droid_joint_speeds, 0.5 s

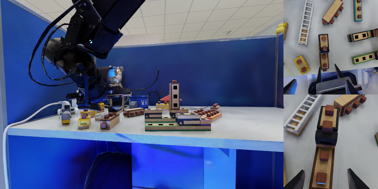R joints 63 128 93 -24 51 49, 350 87 65, 81 -7 -58, -4 -100 6, 49. L joints -25 109 124 -79 5 -14, 395 121 268, 34 -26 -90, -21 -96 20, 55. Camera -54 -23 124, 100 1 -4, 1 -100 -1

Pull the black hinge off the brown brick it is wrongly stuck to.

[0.07, 0.16, 0.01, 0.05, 0.17, 0.22, 0.43, -0.06, 0.50, 0.41, -0.22, -0.08, -0.08, 0.38]
